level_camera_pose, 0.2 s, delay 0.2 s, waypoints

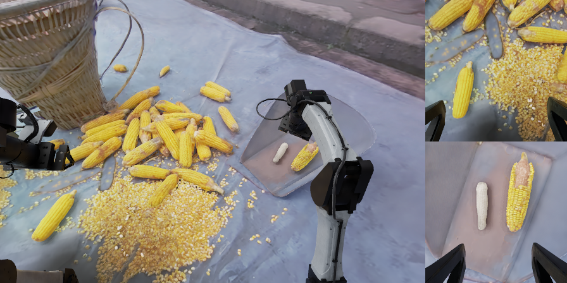R 324 578 611, 28 88 39, 83 -2 -56, 65. L -437 492 392, -1 88 47, 100 1 2, 98. Camera 798, 1 72 70, 100 -2 0
R581645403528588539583498444065 L391623348499588547600501502098

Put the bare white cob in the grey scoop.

R581644403528587540583499445066 L391623348499588547600501501098
